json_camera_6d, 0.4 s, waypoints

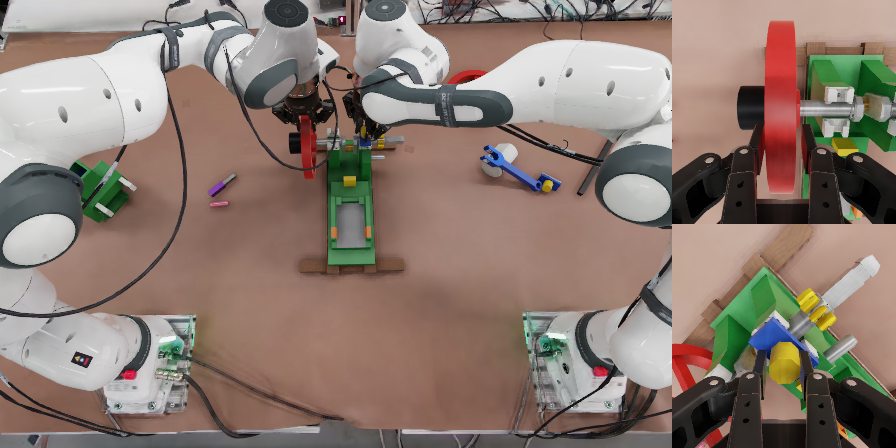R 67 -224 994, -5 40 92, 72 64 -24, 28. L -70 -234 964, 3 28 96, 100 -2 -2, 32. Camera 1042, -3 -33 -94
{"right": {"position": [0.067, -0.224, 0.994], "rotation": [0.687, -0.653, 0.318, 0.725, 0.645, -0.243], "gripper": 0.028}, "left": {"position": [-0.070, -0.234, 0.964], "rotation": [-0.014, -0.960, 0.280, 1.000, -0.021, -0.021], "gripper": 0.032}}

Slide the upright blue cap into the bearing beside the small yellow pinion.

{"right": {"position": [0.067, -0.223, 0.995], "rotation": [0.694, -0.647, 0.316, 0.719, 0.651, -0.245], "gripper": 0.035}, "left": {"position": [-0.072, -0.236, 0.964], "rotation": [-0.013, -0.962, 0.273, 1.000, -0.017, -0.013], "gripper": 0.043}}
